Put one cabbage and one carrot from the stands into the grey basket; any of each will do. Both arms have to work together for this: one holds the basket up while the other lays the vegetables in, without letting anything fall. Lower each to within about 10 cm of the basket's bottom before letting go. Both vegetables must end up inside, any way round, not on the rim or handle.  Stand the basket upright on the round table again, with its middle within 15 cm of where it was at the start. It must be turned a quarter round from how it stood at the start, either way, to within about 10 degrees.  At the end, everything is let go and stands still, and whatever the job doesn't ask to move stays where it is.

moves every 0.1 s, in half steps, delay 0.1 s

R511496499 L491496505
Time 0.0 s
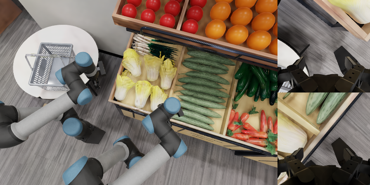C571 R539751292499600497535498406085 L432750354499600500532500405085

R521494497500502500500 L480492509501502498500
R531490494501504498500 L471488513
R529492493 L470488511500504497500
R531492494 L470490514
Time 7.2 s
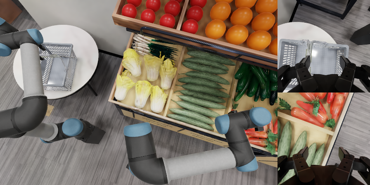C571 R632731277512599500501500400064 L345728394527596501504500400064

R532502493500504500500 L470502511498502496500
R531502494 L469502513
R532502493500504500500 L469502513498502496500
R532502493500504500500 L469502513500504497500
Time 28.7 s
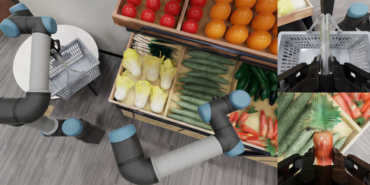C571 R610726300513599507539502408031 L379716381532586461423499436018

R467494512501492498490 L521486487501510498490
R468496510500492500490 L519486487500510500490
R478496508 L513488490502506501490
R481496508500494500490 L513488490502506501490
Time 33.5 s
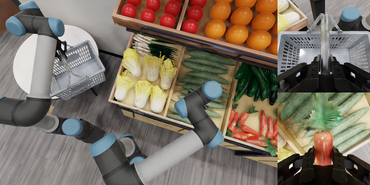C571 R581724312509599512562504422031 L390710374524587457413500450018

R467498515500492500490
R467500515500492500490
R467498515500492500490
R469500513500492503490
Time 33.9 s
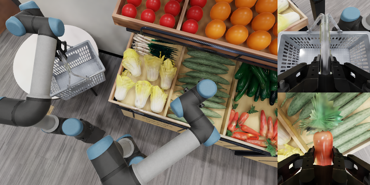C571 R575724314508599513566504425031 L390710374524587457413500450018

R467498512500490503490
R478500508499494502490
R477500509500494500490
R475500511500494500490
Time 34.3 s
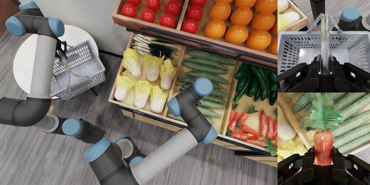C571 R571724316507599513569505428031 L390710374524587457413500450018

R469500513500492500490
R469498513500492500490
R466500513500492500490
R466500513502492501490
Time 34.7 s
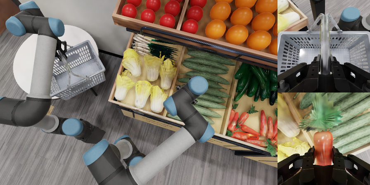C571 R565723318506599514572505431031 L390710374524587457413500450018

R466500513499490502490
R469498513499492502490
R480498509500494500490
R480500509502494501490
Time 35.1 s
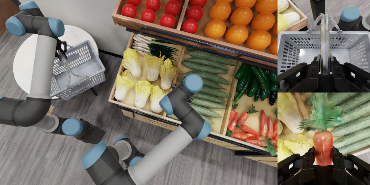C571 R560723321505599514576505435031 L390710374524587457413500450018

R475500511500494500490
R467500515499492502490
R469498513500492500490
R469498513502492501490
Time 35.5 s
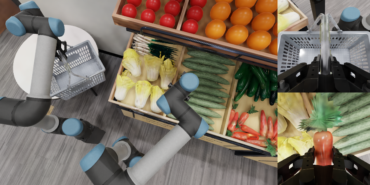C571 R555723323504599514578506438031 L390710374524587457413500450018

R469498513500492500490
R469500513500492500490
R469500513500492500490
R478500508500494500490
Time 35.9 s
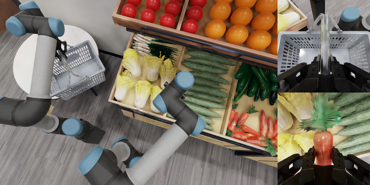C571 R550723325503599515581506442031 L390710374524587457413500450018

R477498509499494502490
R475498511499494502490
R467498515502492501490
R470500514502492501490
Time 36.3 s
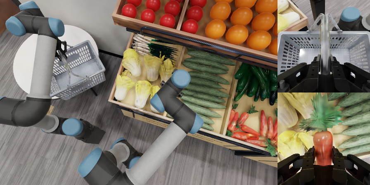C571 R545723327502599515584507445031 L390710374524587457413500450018

R469500513502492501490
R470498514499492502490
R467498515500492500490
R467498515500492500490
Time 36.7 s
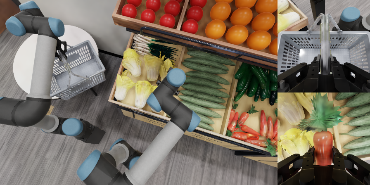C571 R540722329501599516586507450031 L390710374524587457413500450018

R478500511
R480500509499494502490
R478500511499494502490
R467500515499492502490
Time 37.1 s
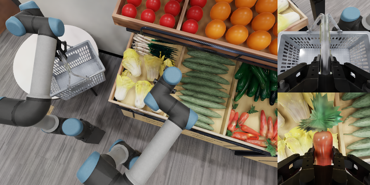C571 R535722331500599516588507453031 L390710374524587457413500450018

R469500516500492500490
R469500516500492500490
R470500514500492500490
R470500514502492501490
